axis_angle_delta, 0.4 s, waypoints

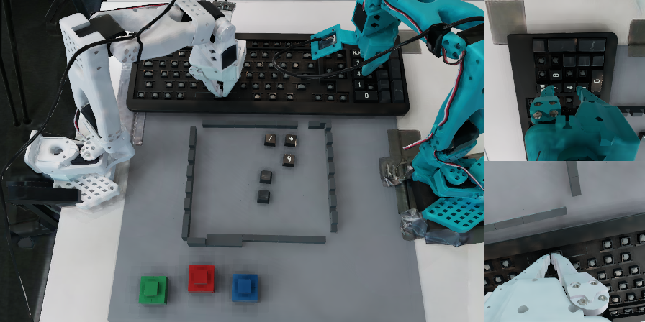R -147 -92 24, 0 0 -100, -15 -99 0, 0. L -197 135 49, 0 3 -100, 100 5 0, 28. Camera 228 -9 582, -42 -5 -91, -8 100 -1

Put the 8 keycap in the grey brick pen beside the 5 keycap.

right position: 0.0 0.0 0.0
left position: -1.5 1.3 -0.4; rotation: -0.29 0.70 -0.65 0.2; gripper: 2.8
